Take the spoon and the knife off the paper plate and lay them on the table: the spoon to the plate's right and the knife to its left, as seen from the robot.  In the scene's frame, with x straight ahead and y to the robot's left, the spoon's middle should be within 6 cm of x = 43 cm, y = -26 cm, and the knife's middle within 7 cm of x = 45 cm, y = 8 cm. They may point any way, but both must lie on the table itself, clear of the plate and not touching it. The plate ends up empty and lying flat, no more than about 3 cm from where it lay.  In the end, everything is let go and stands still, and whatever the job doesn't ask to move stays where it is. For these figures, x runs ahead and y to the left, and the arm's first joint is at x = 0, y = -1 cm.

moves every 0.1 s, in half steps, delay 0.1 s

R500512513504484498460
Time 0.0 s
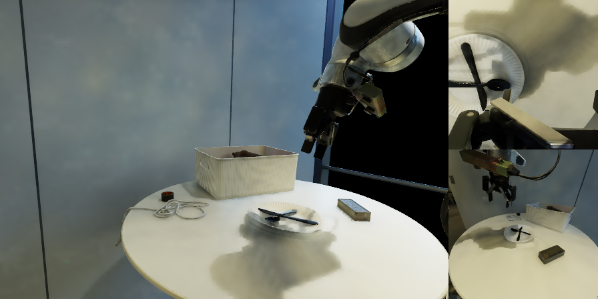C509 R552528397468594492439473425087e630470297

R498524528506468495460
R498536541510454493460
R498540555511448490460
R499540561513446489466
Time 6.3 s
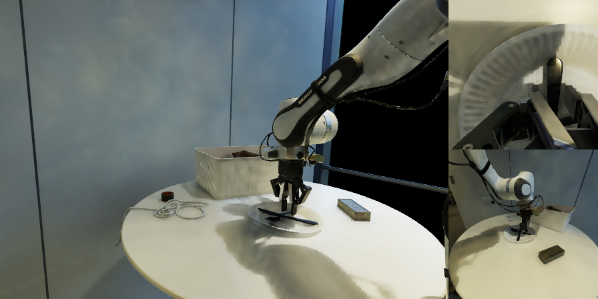C509 R553579437503600501566499425032e598459340

R493506486496502506500
R496502491
R497500495
hold
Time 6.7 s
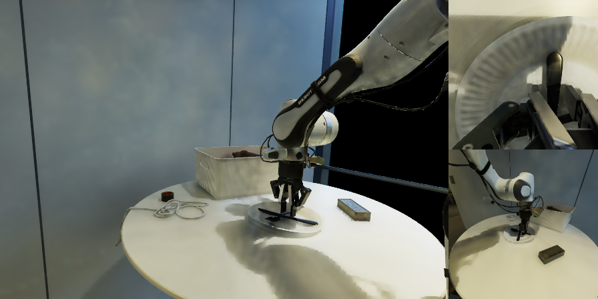C509 R552580436501600500565499424032e598459340

hold
hold
hold
hold
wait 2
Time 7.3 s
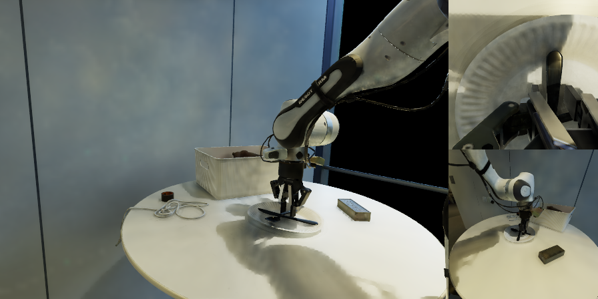C509 R552580436500600500565500424032e598459340

hold
hold
hold
hold
R503500501500500500468
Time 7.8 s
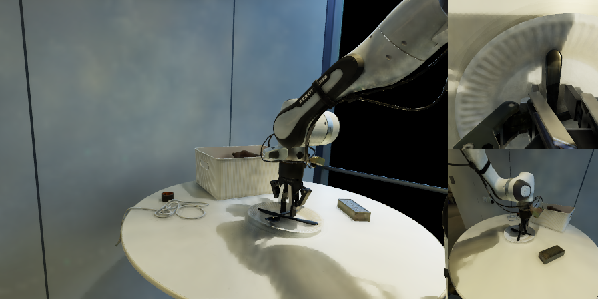C509 R552580436500600500565500424032e598459340

R503500501500500500468
R503500501500500500471
R503500501500500500480
R500500500500500500487
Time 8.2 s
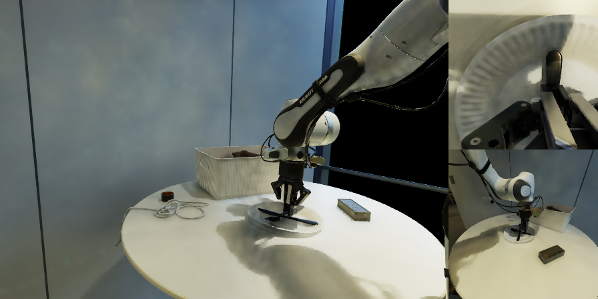C509 R552580436500600500565500424013e599459340

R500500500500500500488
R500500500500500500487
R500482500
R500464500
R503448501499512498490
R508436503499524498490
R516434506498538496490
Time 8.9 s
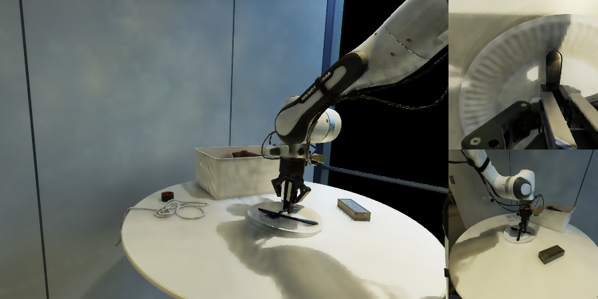C509 R552576436498600500564501423013e601459339

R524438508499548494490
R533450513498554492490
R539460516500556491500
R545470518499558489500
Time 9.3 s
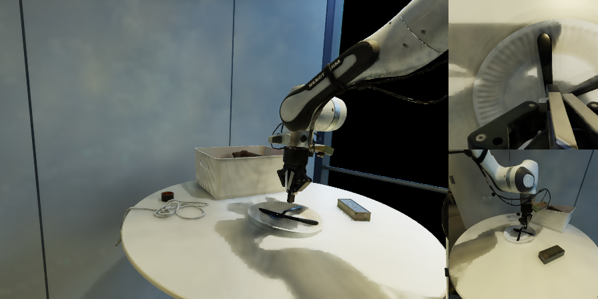C509 R554569437495600500545502411000e605459336

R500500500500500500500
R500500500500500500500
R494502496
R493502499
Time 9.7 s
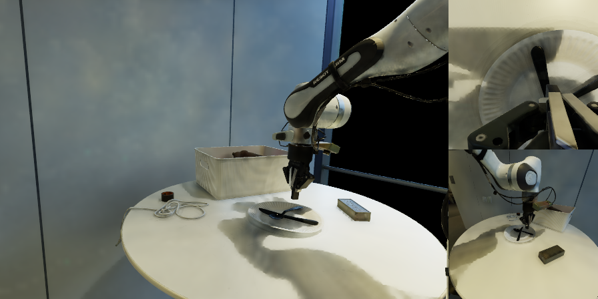C509 R557567438495600500537502407000e606459335

R493500499
R494500501
R491504500501488497532
R489508501502472495532
R487510502500460491529
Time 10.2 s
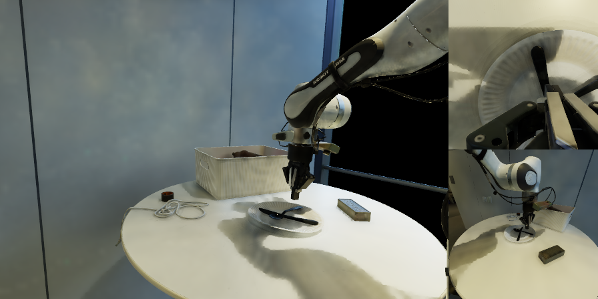C509 R557567438495600500539502408007e606459335

R488514503501452488520
R494524505501464488512
R500532509501478488500
R503542512502488490500
